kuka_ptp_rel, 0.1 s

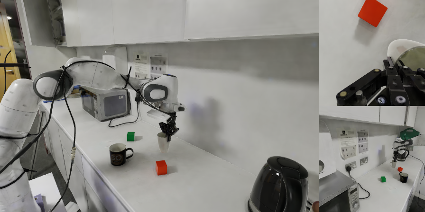R joints -9 27 -16 -83 7 109 -28, 647 -250 147, 1 -1 -100, -5 100 -1, 5. Camera 87 -786 577, 64 70 -30, 74 -67 3

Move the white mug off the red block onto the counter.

PTP_REL {A1 0.32, A2 1.62, A3 0.31, A4 1.60, A5 0.18, A6 0.04, A7 0.78}
GRIP(0.2)
